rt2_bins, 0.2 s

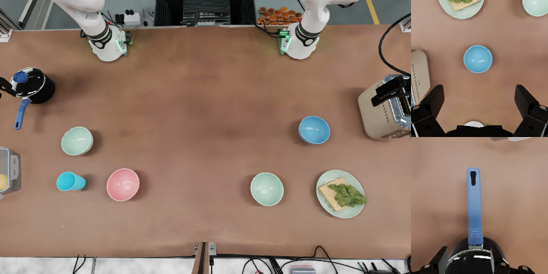R 373 -843 176, 0 0 -100, 12 -99 0, 60. L 573 498 460, -2 1 -100, 3 -100 -1, 89. Camera 827 26 940, -32 -1 -95, 0 100 -1

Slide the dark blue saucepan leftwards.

0 132 128 121 128 128 128 83 128 128 128 128 128 128 1
